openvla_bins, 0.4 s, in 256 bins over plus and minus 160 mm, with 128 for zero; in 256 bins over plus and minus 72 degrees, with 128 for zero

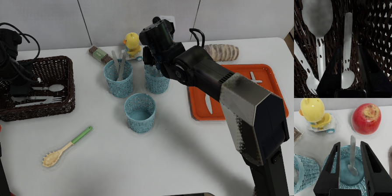R 39 -149 671, -10 -40 91, 100 -2 10, 26. L -398 -41 746, -8 28 96, -4 -96 27, 21. Camera 661, 0 -49 -87

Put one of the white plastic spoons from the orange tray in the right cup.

132 130 139 134 94 100 72 128 128 128 128 128 128 55
